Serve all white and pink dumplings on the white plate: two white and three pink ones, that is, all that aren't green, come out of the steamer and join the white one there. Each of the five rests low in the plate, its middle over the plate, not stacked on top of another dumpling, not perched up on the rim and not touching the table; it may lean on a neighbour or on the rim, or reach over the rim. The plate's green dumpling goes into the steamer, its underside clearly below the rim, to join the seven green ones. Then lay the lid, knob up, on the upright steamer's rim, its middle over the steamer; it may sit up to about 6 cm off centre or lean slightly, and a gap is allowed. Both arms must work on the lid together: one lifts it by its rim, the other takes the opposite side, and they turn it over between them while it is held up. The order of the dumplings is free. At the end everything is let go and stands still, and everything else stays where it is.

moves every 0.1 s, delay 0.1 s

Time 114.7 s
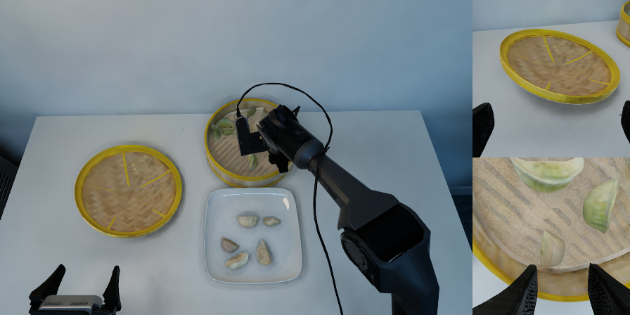C562 R525672347514594530485472595040 L426656272500535594600506498099

R500498500
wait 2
R501507502499502500500
R501514504498503500500
R502524507496505499500
R505533507494507499500
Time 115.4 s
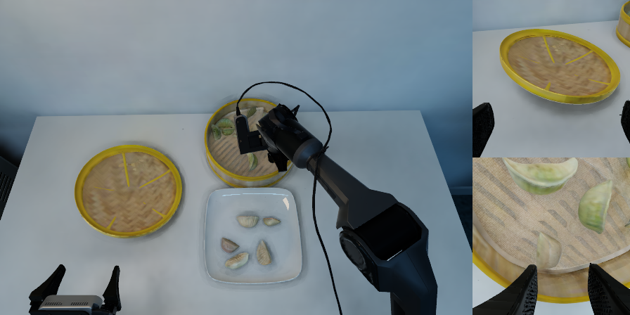C562 R524673348514594530487472595040 L426656272500535594600506498099

R507534505493507499500
R509531503493507499500
R507524500494505499500
R506519499495504500500
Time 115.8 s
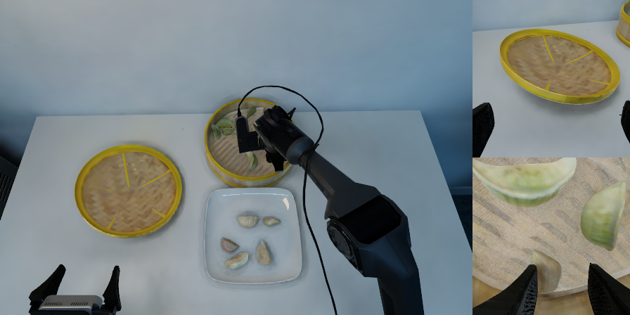C562 R525682351517595526492475597040 L426656272500535594600506498099

R504513497496503500500
R503509497497503500500
R503508496497502500500
R503508496497502500500
